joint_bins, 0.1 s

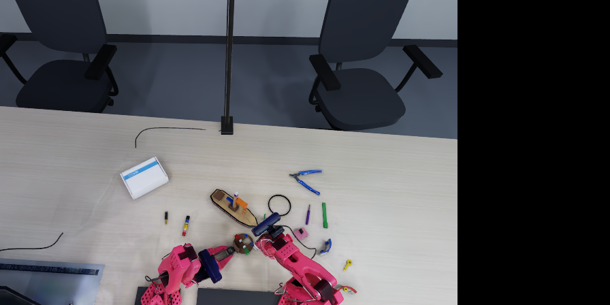R joints -39 -31 55 47 11, 140 -79 42, 26 19 -95, -64 -70 -32, 3. L joints 58 25 80 -80 93, 121 14 18, 50 -75 -43, -83 -56 0, 19. Camera -105 24 878, 57 0 -82, 4 -100 3

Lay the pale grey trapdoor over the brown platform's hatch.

125 128 136 105 118 0 128 128 128 128 128 0
